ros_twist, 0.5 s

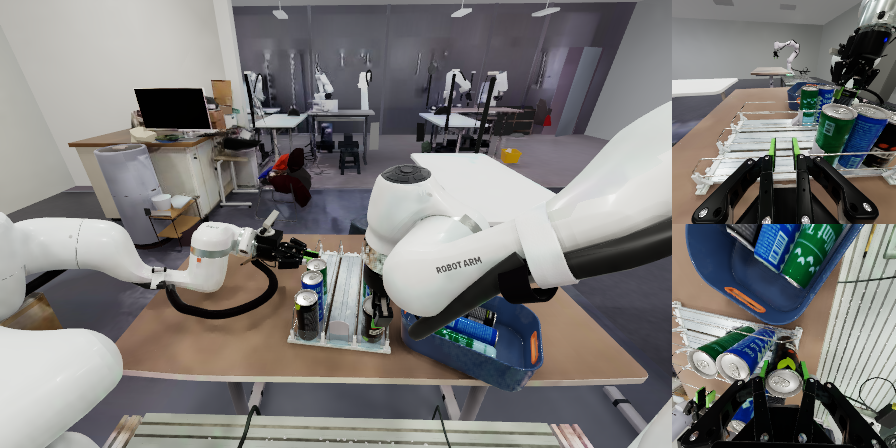R 292 -63 112, 19 4 -98, -98 -3 -19, 54. L 516 98 95, -12 -98 -16, -99 12 1, 26. Camera -155 7 569, 88 3 -47, 3 -100 -1

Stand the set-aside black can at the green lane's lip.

right_twist: {linear: {x: -0.001, y: 0.001, z: -0.002}, angular: {x: 0.02, y: 0.08, z: -0.01}}
right_gripper: {position: 0.014}
left_twist: {linear: {x: 0.000, y: 0.000, z: 0.000}, angular: {x: 0.00, y: 0.00, z: 0.00}}
left_gripper: {position: 0.025}
